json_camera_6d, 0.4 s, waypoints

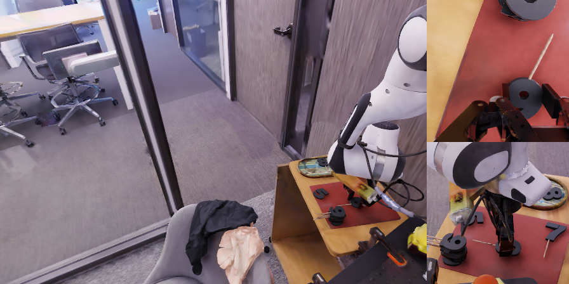R 523 220 936, 10 78 61, -46 -51 73, 42. Camera 839, -10 -76 -64
{"arm": {"position": [0.523, 0.220, 0.936], "rotation": [-0.882, 0.351, -0.313, -0.461, -0.511, 0.726], "gripper": 0.042}}

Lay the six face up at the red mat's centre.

{"arm": {"position": [0.524, 0.219, 0.951], "rotation": [-0.888, 0.355, -0.292, -0.449, -0.532, 0.719], "gripper": 0.002}}
